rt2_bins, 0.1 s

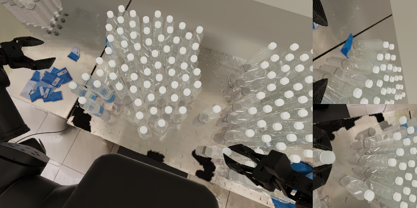R 246 -235 225, 21 57 -79, 94 -35 -1, 27. L 379 543 231, 70 -42 -58, -49 -87 4, 95. Camera 162 7 864, 24 9 -97, 36 -93 0

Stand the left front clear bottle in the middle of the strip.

0 129 129 130 128 127 129 255 128 128 128 128 128 128 0
